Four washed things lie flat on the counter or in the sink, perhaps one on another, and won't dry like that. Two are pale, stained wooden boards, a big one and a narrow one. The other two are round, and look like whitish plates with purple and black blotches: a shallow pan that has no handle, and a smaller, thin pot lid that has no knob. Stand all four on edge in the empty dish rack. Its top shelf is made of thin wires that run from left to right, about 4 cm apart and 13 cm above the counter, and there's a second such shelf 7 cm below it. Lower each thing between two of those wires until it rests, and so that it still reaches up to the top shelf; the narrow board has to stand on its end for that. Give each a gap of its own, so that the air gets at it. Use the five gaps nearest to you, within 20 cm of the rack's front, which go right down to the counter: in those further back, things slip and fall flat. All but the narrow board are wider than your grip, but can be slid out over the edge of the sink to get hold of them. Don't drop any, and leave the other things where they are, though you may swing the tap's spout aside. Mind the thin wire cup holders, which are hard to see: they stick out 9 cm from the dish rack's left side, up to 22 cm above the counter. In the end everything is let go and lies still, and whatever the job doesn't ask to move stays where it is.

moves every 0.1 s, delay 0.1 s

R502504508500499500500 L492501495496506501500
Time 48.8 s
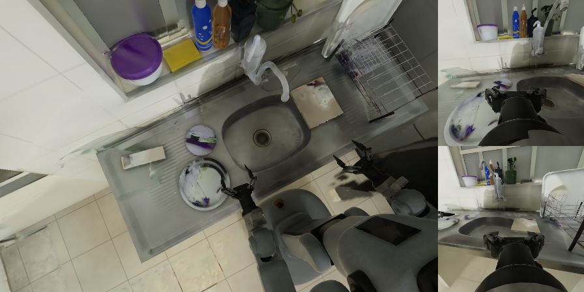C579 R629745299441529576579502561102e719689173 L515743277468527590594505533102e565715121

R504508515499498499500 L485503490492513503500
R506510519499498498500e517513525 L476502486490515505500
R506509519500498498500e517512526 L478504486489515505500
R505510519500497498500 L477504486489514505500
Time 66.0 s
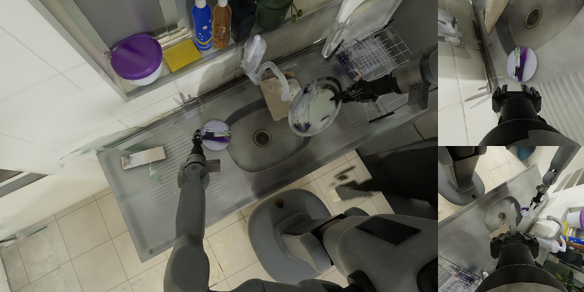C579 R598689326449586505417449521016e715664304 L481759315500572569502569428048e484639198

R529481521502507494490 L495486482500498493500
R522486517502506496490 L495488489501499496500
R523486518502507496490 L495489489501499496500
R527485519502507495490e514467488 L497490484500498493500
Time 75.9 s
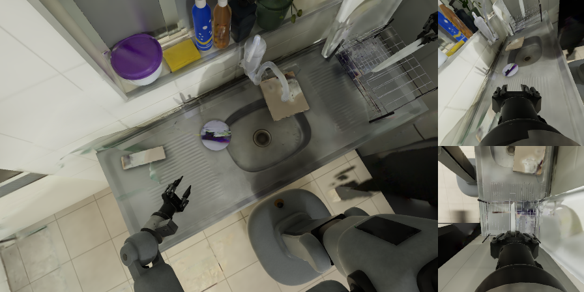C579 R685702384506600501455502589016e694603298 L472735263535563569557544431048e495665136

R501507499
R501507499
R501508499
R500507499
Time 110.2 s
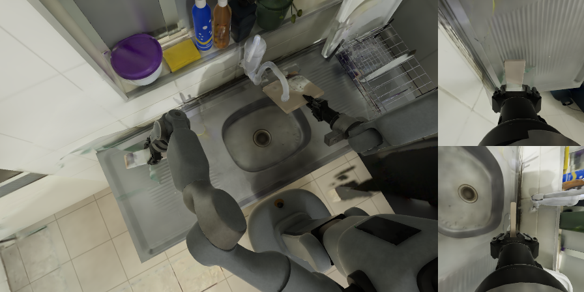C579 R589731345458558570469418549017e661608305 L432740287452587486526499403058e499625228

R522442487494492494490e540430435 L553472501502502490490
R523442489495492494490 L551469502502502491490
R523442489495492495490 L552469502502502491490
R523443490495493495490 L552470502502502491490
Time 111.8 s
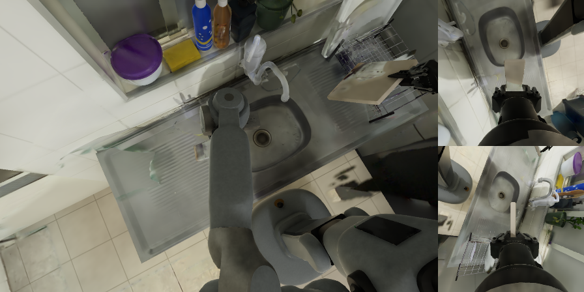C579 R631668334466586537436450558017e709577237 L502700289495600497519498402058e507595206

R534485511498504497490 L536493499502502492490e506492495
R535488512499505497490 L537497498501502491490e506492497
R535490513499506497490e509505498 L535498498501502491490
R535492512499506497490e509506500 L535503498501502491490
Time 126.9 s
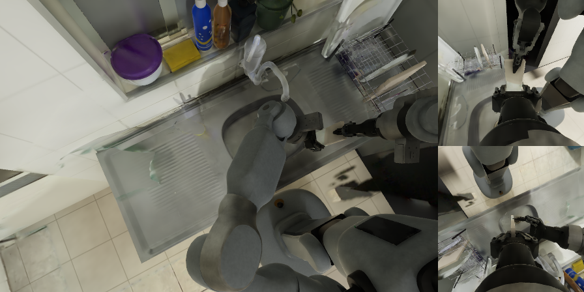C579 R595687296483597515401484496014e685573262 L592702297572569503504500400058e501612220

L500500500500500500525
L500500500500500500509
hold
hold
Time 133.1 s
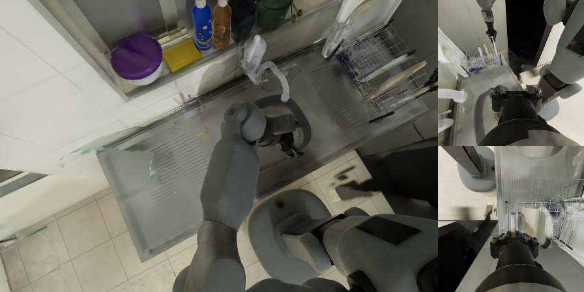C579 R698717346514599507456500590014e705587273 L571693292573569503504500400085e495612207

R500517498e506510510
R499518499
R499519499
R499515498
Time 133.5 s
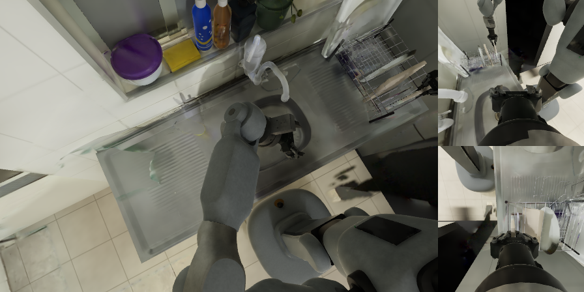C579 R698725346514599507456500590014e707590277 L571693292573569503504500400085e495612207

R500511499
R500509500
R499509500
R499508500
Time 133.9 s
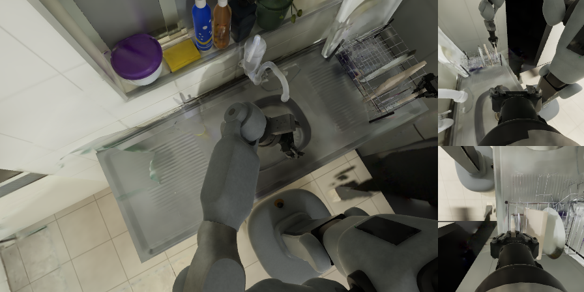C579 R698729346514599506456501590014e707592279 L571693292573569503504500400085e495612207

R500508500
R500508500
R500505500
R500502500
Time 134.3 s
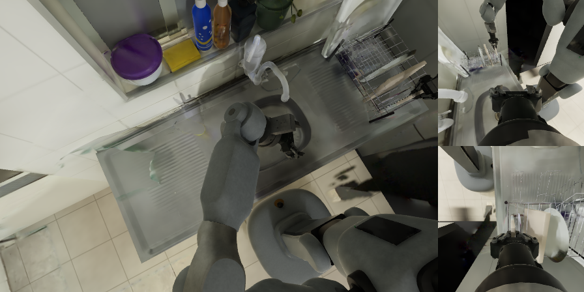C579 R698732346514599506456501590014e707593281 L571693292573569503504500400085e495612207

R500502500
R500502500
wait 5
R500502500499500500525
R500502500499500500525
R500502499500500500521
R499501499500500500507
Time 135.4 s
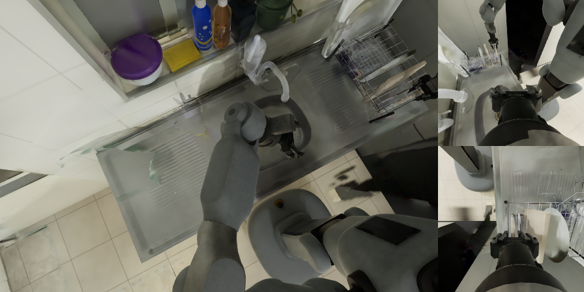C579 R698732346514599506456501590034e707594281 L571693292573569503504500400085e495612207

hold
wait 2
R500480500
R500461500
R499453499
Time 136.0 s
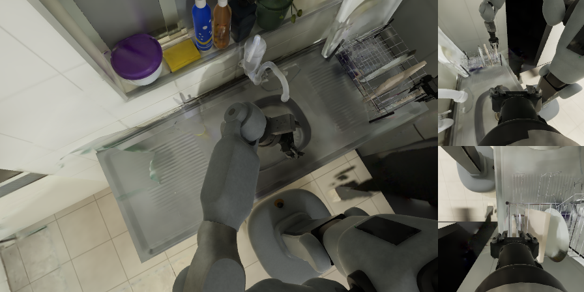C579 R698731345514599505456502590038e707593280 L571693292573569503504500400085e495612207

R498457495
R497461489
R496462487
R497477491
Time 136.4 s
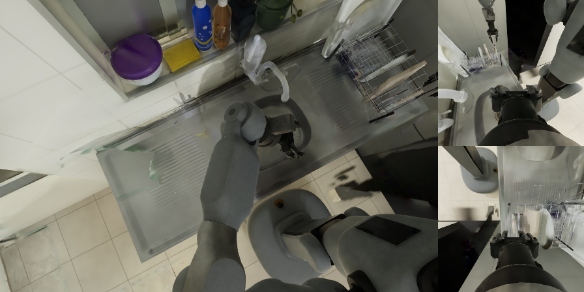C579 R697713343514599506456501590038e707585269 L571693292573569503504500400085e495612207

R499492498e504499493
Re505502500
hold
hold
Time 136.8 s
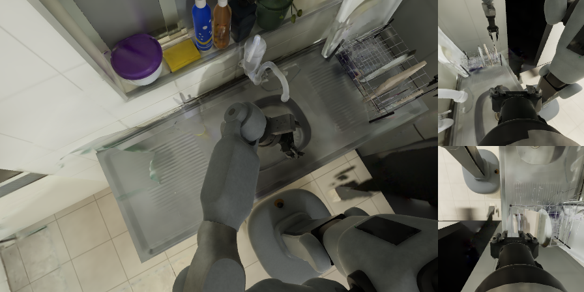C579 R696708341514599506456501590038e707583265 L571693292573569503504500400085e495612207

hold
hold
hold
hold
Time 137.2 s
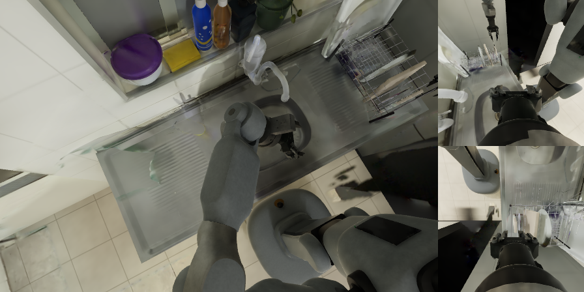C579 R696708341514599506456501590038e707583265 L571693292573569503504500400085e495612207

hold
hold
hold
hold
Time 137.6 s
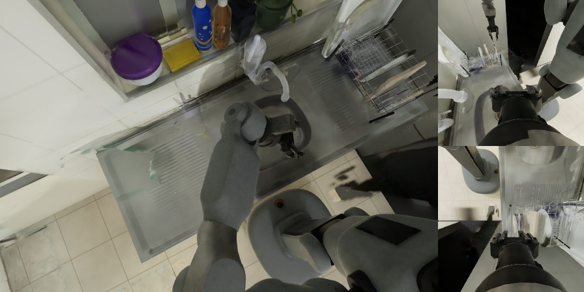C579 R696708341514599506456501590038e707583265 L571693292573569503504500400085e495612207

hold
hold
hold
hold
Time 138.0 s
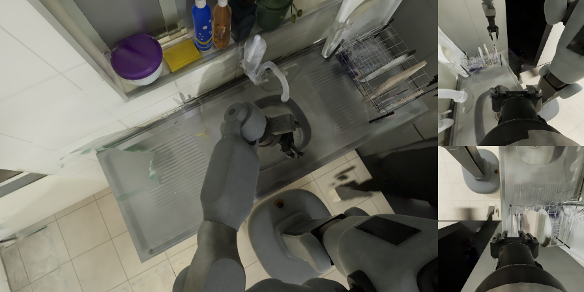C579 R696708341514599506456501590038e707583265 L571693292573569503504500400085e495612207

done
